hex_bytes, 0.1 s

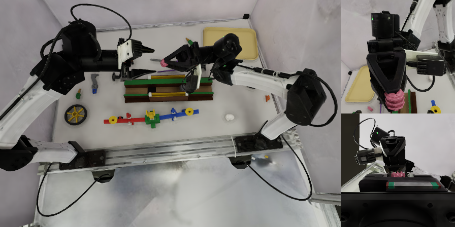R -18 480 351, -91 -24 -34, -34 90 27, 25. L -63 454 331, 95 28 17, 7 34 -94, 55. Camera 885, -1 93 36, 100 2 0

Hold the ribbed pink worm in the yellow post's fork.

800800800800800800CB07F880283B8008008006B2
